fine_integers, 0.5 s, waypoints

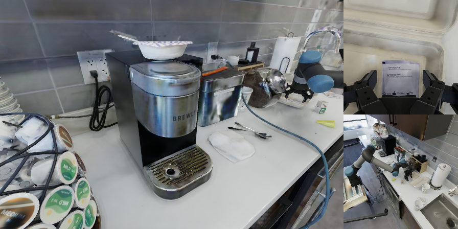R 681 -469 29, 13 -48 -87, -97 -25 0, 72. Camera 349 619 411, 72 -49 -48, -56 -83 0
68116,-46874,2895,21887,-16938,5870,7228

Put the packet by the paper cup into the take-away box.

58860,-50780,13642,21846,-16628,6204,7241
